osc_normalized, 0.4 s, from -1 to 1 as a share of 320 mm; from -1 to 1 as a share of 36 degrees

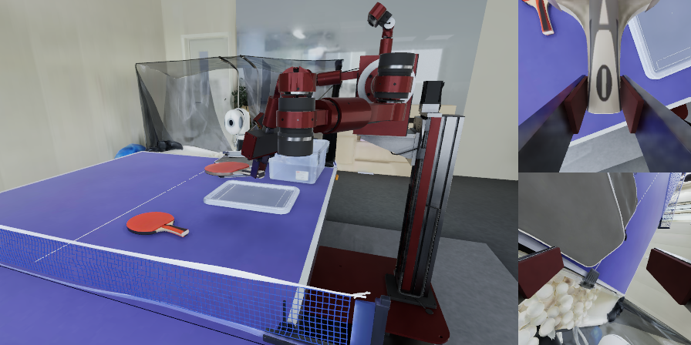R 712 -499 177, 52 57 -64, 40 50 77, 92. L 374 404 217, 27 -11 -96, -38 -93 0, 30. Camera 89 1238 482, 31 -91 -29, -95 -32 0

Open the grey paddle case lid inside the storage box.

[0.019, -0.083, 0.003, -0.029, -0.076, -0.048, -1.00, 0.000, 0.000, 0.000, 0.000, 0.000, 0.000, 1.00]
